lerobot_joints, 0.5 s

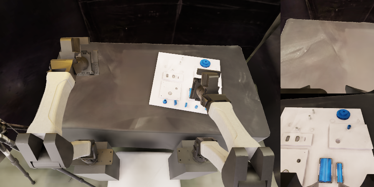R joints 0 58 34 -20 7 8, 273 -267 83, 71 -13 -69, -19 -98 -1, 40. L joints -1 73 72 -43 -1 -1, 333 248 212, 72 0 -69, 0 -100 0, 73. Camera -145 14 821, 51 0 -86, -1 -100 -1
{"right_j1.pos": -0.1, "right_j2.pos": 58.2, "right_j3.pos": 34.0, "right_j4.pos": -19.6, "right_j5.pos": 7.3, "right_j6.pos": 7.5, "right_grip.pos": 54, "left_j1.pos": -0.6, "left_j2.pos": 72.8, "left_j3.pos": 72.1, "left_j4.pos": -43.0, "left_j5.pos": -0.7, "left_j6.pos": -0.6, "left_grip.pos": 99}

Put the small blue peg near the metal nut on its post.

{"right_j1.pos": -4.6, "right_j2.pos": 45.3, "right_j3.pos": 25.1, "right_j4.pos": -24.7, "right_j5.pos": 1.3, "right_j6.pos": 1.5, "right_grip.pos": 38, "left_j1.pos": -0.6, "left_j2.pos": 72.8, "left_j3.pos": 72.1, "left_j4.pos": -43.0, "left_j5.pos": -0.7, "left_j6.pos": -0.6, "left_grip.pos": 99}
